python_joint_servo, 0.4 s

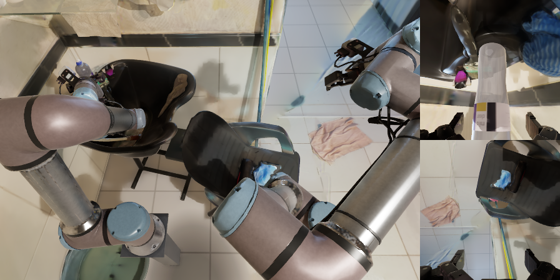R joints 45 -125 111 -93 -71 -41, 373 -368 1119, 45 2 -90, 1 100 2, 88. L joints 97 -74 126 -206 -71 -8, 597 598 957, 81 42 -41, -46 89 0, 88. Camera -189 37 1689, 54 2 -84, 1 -100 -2
right.servo_j([0.784, -2.190, 1.930, -1.630, -1.240, -0.711])
right.gripper.move(0.088)
left.servo_j([1.691, -1.288, 2.204, -3.603, -1.246, -0.139])
left.gripper.move(0.088)

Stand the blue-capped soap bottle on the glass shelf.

left.servo_j([1.709, -1.212, 2.133, -3.614, -1.265, -0.129])
